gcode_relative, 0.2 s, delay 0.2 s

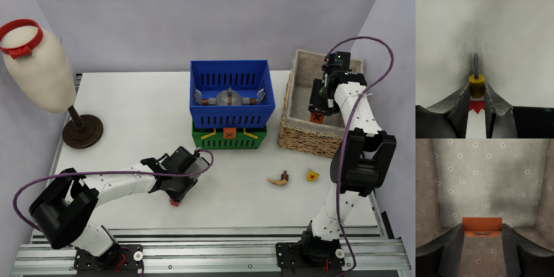R 445 -388 150, 47 -16 -87, -25 -97 4, 41. L 194 95 18, 24 -29 -93, -75 -66 2, 15. Camera -162 3 941, 53 0 -85, -1 -100 0

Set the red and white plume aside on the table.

T1 G91 G1 X0.0 Y-0.3 Z-0.6 A0.0 B0.0 C0.0 S0.0
T2 G91 G1 X0.1 Y0.9 Z-0.2 A0.0 B0.0 C0.0 S0.0
